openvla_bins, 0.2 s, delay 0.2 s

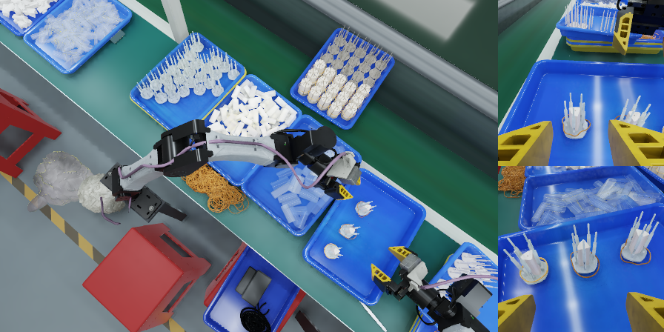R 352 244 789, -57 -56 60, 78 -61 18, 62. L 275 61 809, 79 59 13, -55 79 -26, 39. Camera 947, 0 -26 -96

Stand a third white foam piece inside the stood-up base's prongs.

128 128 128 128 128 128 169 128 128 127 129 128 128 108
